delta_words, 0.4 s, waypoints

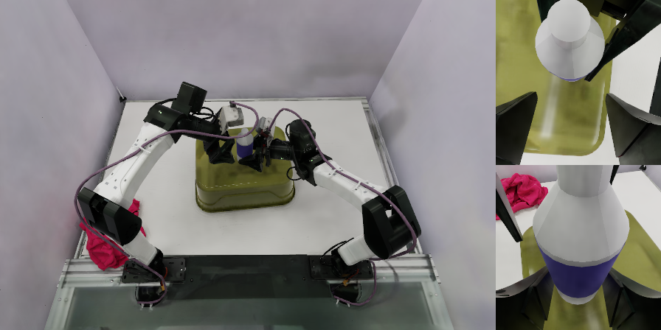R -19 717 470, -97 13 20, 20 1 98, 50. L -63 677 463, 76 64 13, 20 -4 -98, 79. Camera 949, -1 86 51, 100 1 0

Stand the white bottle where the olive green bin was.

R right 91 down 11 away 60 tipnear 1 cw 20 tipright 1 close 42 L left 42 up 18 tipaway 3 ccw 6 tipright 5 open 1
